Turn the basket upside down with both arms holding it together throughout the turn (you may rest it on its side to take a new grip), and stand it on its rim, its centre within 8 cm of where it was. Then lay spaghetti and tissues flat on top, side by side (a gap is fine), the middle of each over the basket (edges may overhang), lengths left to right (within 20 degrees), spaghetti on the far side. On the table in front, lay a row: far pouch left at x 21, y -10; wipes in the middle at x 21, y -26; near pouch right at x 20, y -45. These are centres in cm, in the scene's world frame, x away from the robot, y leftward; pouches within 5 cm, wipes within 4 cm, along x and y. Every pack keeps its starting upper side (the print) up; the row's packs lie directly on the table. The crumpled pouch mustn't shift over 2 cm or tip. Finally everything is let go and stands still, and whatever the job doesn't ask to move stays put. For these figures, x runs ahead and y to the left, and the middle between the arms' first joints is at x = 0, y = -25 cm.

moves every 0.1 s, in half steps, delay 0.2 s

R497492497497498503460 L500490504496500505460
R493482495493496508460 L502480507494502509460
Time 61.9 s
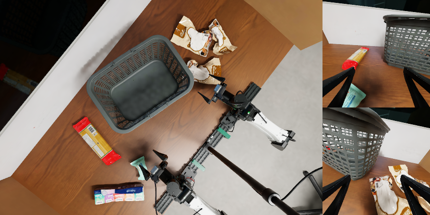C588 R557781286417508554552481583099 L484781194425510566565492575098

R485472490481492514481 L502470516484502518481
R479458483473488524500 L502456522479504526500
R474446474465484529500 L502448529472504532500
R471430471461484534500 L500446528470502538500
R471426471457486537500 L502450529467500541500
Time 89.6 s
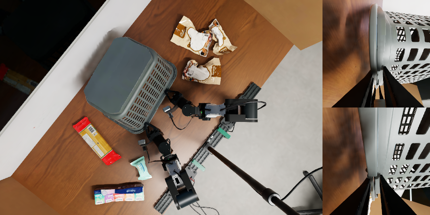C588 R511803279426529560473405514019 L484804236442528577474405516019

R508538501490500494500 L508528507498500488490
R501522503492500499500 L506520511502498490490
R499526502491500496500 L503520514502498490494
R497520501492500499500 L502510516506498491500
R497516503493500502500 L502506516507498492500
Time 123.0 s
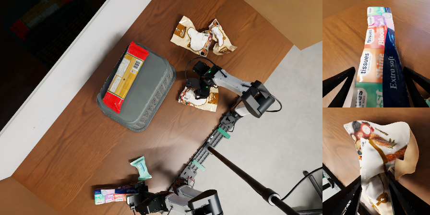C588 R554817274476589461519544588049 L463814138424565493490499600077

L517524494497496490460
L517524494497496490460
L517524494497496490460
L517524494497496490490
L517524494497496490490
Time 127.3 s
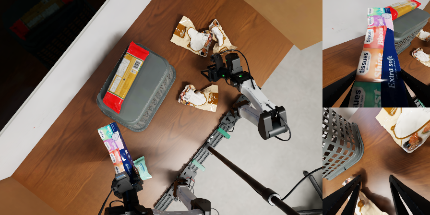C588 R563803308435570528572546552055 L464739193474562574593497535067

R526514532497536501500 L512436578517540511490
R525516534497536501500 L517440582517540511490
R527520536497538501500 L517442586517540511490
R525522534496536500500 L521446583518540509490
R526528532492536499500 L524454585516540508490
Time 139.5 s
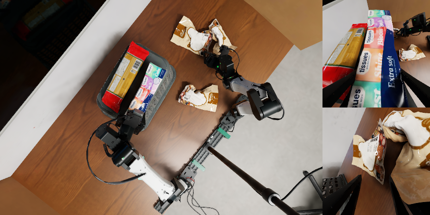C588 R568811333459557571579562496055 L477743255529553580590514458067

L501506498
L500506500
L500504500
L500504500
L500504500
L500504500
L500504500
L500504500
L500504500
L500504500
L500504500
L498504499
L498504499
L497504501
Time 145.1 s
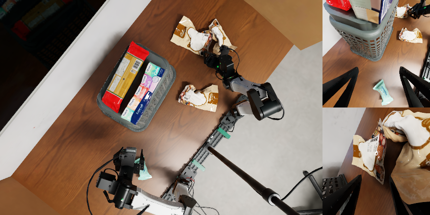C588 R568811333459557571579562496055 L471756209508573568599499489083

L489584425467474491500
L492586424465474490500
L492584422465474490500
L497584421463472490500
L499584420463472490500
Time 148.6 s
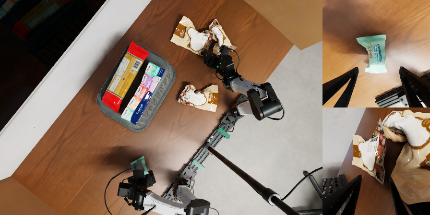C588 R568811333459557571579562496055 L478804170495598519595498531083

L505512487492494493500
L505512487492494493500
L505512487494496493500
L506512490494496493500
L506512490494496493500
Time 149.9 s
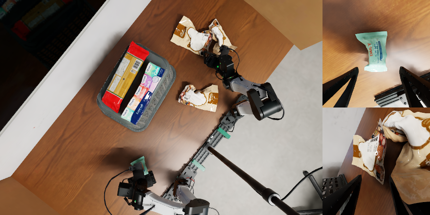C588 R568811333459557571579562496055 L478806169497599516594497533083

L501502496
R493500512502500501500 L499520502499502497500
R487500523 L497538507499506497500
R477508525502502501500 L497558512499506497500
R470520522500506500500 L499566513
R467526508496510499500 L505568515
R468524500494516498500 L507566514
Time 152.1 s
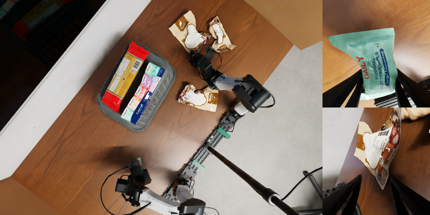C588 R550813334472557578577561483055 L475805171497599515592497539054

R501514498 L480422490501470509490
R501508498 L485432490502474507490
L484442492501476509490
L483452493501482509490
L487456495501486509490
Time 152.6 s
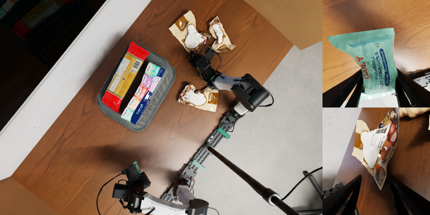C588 R551815334473558577578560482055 L474793168495599514584497554054

L487458495501488509490
L487458495501488509490
L487458495501488509490
L487460495501488509490
L487460495501490509490
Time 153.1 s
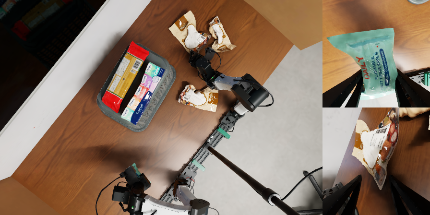C588 R551815334473558577578560482055 L475789168495599513580496560054

L486466497500492511490
L486472497500494511490
L488476497501496509490
L487476499501498509490
L487476499501498509490
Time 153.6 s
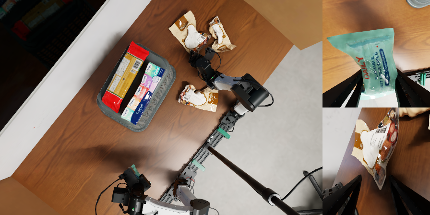C588 R551815334473558577578560482055 L475787167494599512578497563054

L487476499501498509490
L487478499501500509490
L487478499501500509490
L487478499501500509490
L487478499501500509490
L487478499501500509490
L487478499501500509490
L490482498502500507490
L494488498
L498494499
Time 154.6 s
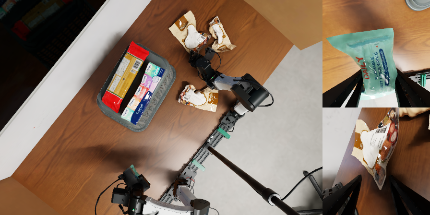C588 R551815334473558577578560482055 L473784167491599513577499564054

hold
hold
L500496500
L500496500
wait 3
R506500511500506496500
R512500524498510493500
R512502539498514493500
R515506549500514494500
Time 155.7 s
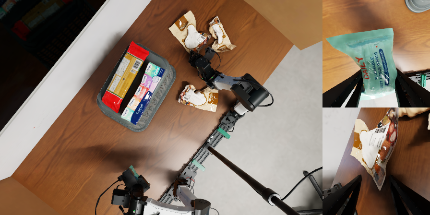C588 R551816334476560577579558480055 L473784167490599513577499564054

R512514552501510496500
R509522549501506498500
R506516533
R505506519
R508506507501498498460
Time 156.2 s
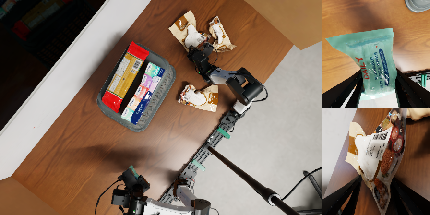C588 R550818343481560578579556476055 L473784167490599513577499564053

R507506505499498497460
R507502505500498500467
R507502505500498500474
R507502505501498498474
R507502505501498498474
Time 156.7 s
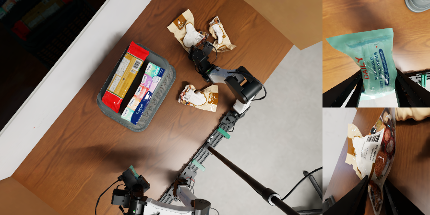C588 R550819343482560578579556476027 L473784167490599513577499564053

R507502505
R507502505
R503484499
R496466494502498501490
R487428478
R482392465
R482360452508502507490
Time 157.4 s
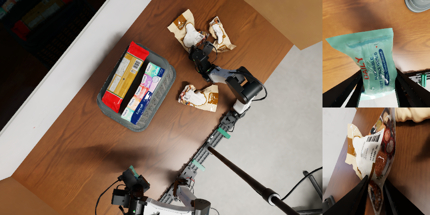C588 R551817342483562576581553474026 L473784167490599513577499564053

R485340451514504514490
R502338445515506517490
R518348438514508514490
R534370425512506513490
R544382416512506513490
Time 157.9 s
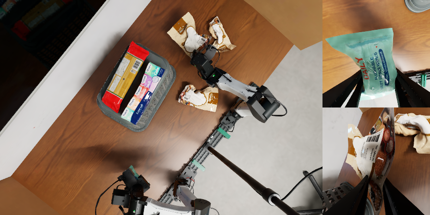C588 R552794328482564575583550476026 L473784167490599513577499564053

R546410421510506513490
R546436428509504510490
R546456432505504509490
R536474452504504506490
R536482452504502506490
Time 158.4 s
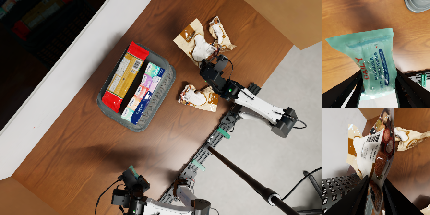C588 R560778311479562576582553479026 L473784167490599513577499564053

R539490440501498503490
R544486427501494503490
R533488449504498506490
R528486451505492509490
R532488442504484506490
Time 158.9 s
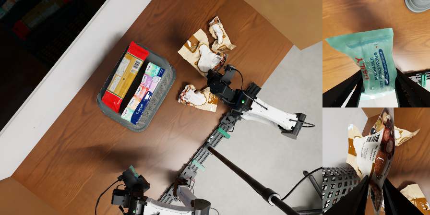C588 R566773298473562574583554485026 L473784167490599513577499564053

R533484433504480506490
R526486435502474507490
R518484438501470509490
R505484444501464509490
R496484449500462511490
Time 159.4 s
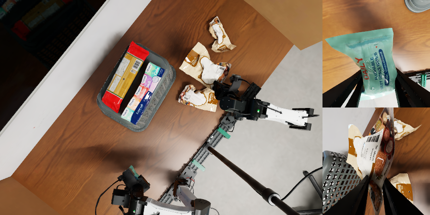C588 R571772283459563566585553503026 L473784167490599513577499564053

R489488451499460508490
R484496448499454504490
R476504446498450499490
R473510442499448497490
R467518437500444496490
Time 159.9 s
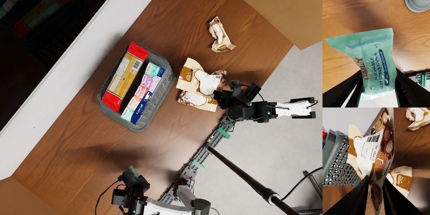C588 R569771273440561552579556525025 L473784167490599513577499564053

R466526435501444492490
R463532431501442487490
R460534428501442487490
R456534427500440489490
R454536426502440490490
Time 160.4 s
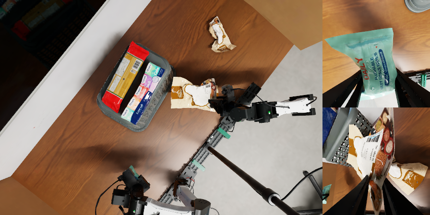C588 R561771263427561530567556549025 L473784167490599513577499564053

R452534425501438492490
R451534427500438494490
R450536426500438494490
R446538425500438496490
R446542425499440497490
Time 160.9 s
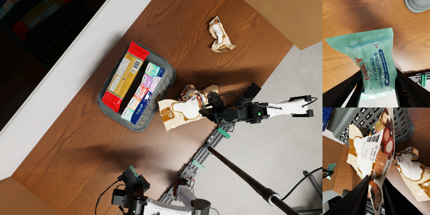C588 R549774251422562505547554569025 L473784167490599513577499564053

R450546426499444497490
R464542438497454497490
R468544440497458497490
R465548437496462499490
R463552431497462501490
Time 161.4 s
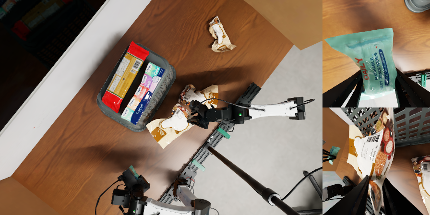C588 R535780240425563482525554580025 L473784167490599513577499564053

R485546447497470497490
R491552447498472495490
R483552444496474499490
R476566435497472497490
R494560450498478493490
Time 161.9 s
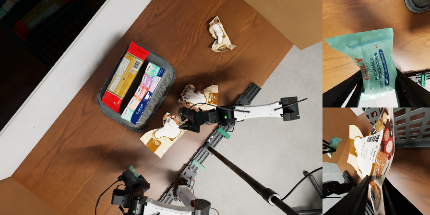C588 R525787231426561470511555583025 L473784167490599513577499564053

R501562453498480493490
R500564451497482497490
R498580445498482495490
R510568459498486493490
R511564468498490495490
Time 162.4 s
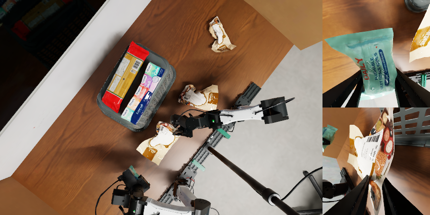C588 R519799222430561463503554584025 L473784167490599513577499564053

R505554472496492499490
R507560472497494497490
R511560477498494493490
R514544482498496495490
R513536490
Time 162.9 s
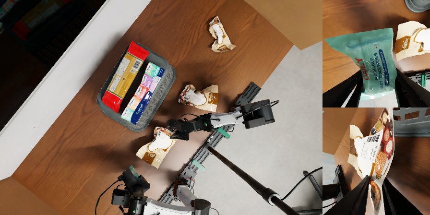C588 R517810217431561459498554584025 L473784167490599513577499564053

R514530493
R517532494
R517530494
R517530494
R517528494
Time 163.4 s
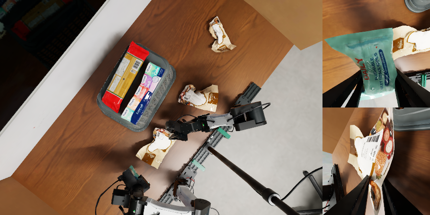C588 R516815217432560459498554584025 L473784167490599513577499564053

R517526494
R519520495
R519516495
R522514494
R522514494
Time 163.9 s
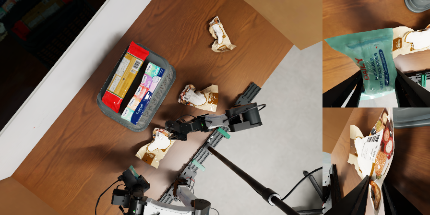C588 R515817216431560459498555584025 L473784167490599513577499564053

R521514495
R521514495
R521514495
R521514495
R521514495
R519512497
R514510497
R512508498
R511508500
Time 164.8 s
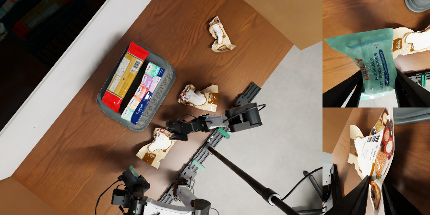C588 R517817216432560459499556583024 L473784167490599513577499564053

R509506499
R509506499
R509506499
R509506499
R509506499
R509506499
R509506499
R507506498
R507504498
R506504500
R506504500
R506504500
R504502500
R504502500
R504502500
hold
R503502499502498501531
R502502501502498501531
R500500500499498502523
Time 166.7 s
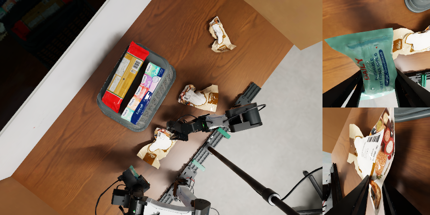C588 R518818216433561458499556583031 L473784167490599513577499564053

R493496502
R494498504
R494498504
R494498504
R492498503
R500484511 L513510510499500497490
R507468516497504503500 L527520519498502495490
R518456524497504503500 L545526537497500492490
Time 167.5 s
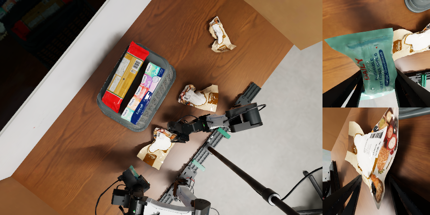C588 R519819215433561457497555583054 L473784167490599513577499564053

R517446528497504507500 L557530553497498492490
R510438530496504511500 L556530554496494494490
R509438538498508510500 L557528553495492496490
R512440546502510507500 L559530553493490495490
R514436553503512508500 L560530554493490497490
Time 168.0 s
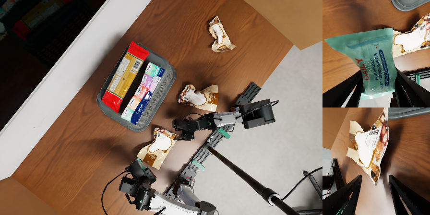C588 R527814220435564460500553585054 L483786178493599514580497559053

R500444539503510510500 L541524533494488498490
R495442541504512510536 L536524534493486497490
R495440550507516509536 L539524543492488499490
R491420561510520513517 L551528557491490496490
R477424547506516517500 L535528536491488496490
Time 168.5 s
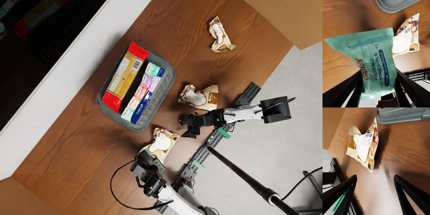C588 R534808228436569466506549587089 L493788190493599514581497558053

R478420549508516518500 L528522537492484499490
R488420558510518513500 L527514547493486502490
R497412568514522514500 L533508564495488502490
R480416550510518519500 L516502547497486503490
R485418554512518518500 L517502550498486506490
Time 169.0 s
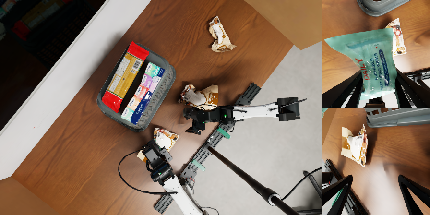C588 R540803237436573476515542589090 L502790201496599512581496559053

R500422565515520512500 L527506556498488506490
R508414578516524513500 L539508571498490506490
R492418559512518518500 L524508548499488504490
R494420560515518517500 L525508546498486506490
R506422567517518511500 L533510552498488506490
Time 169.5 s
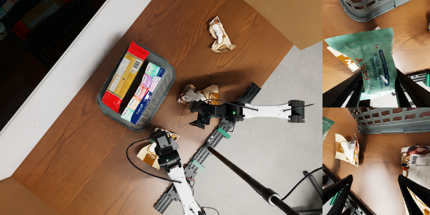C588 R545796247435575488524535591090 L509790213495599513580496560053

R512414578519522512500 L546514568498492506490
R498420559516516515500 L528514548498490506490
R502424559516516513500 L530518544500490506490
R515426566518518509500 L537522549500492506490
R522416580522522509500 L549526560500496506490
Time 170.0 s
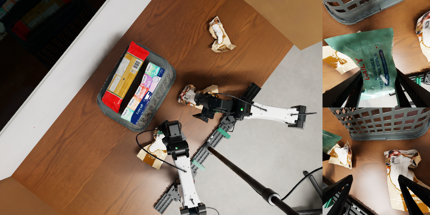C588 R550791257437578500533527591090 L518792222495599513578496562053

R508422561521516513500 L533522541497494507490
R510424562522516511500 L529534535497498507490
R520428568521518506500 L530546538499502508490
R528420582525522508500 L540562541496506509490
R529424585526520504500 L524578527493510508490
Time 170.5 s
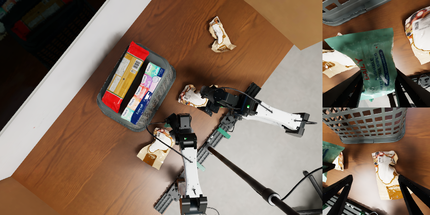C588 R557785268441580514544517588090 L527797232495599515580495560053

R529434578523518501500 L507582514492512510490
R525442568522514500500 L494582498490514509490
R518448559519512501500 L493578486487516510490
R511454543514508503500 L493562484488514508490
R507454537513508505500 L493554484490510509490
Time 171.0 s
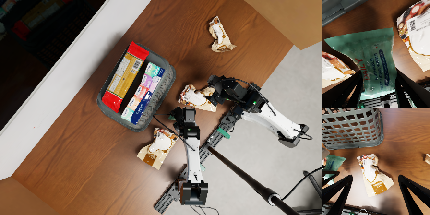C588 R564779281447580529554506584090 L531808239495599516584495555053

R505454532512508507500 L494550487493506508490
R503452531512508507500 L493550486493504508490
R502454529510508506500 L493548484491504507490
R502454529510508506500 L491546484491504507490
R504456527510508508500 L493546484493504508490
